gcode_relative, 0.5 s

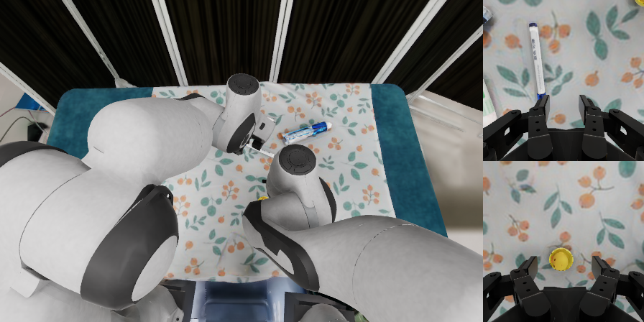R 343 -81 106, -1 0 -100, -100 4 1, 68. L 526 36 82, 1 0 -100, -91 40 -1, 38. Camera 154 2 881, 37 4 -93, 10 -99 0

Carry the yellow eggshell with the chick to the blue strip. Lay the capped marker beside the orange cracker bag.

T1 G91 G1 X0.9 Y9.0 Z-10.2 A0.0 B0.0 C0.0 S68.0
T2 G91 G1 X9.5 Y-20.5 Z0.1 A-0.1 B-0.1 C1.2 S38.3
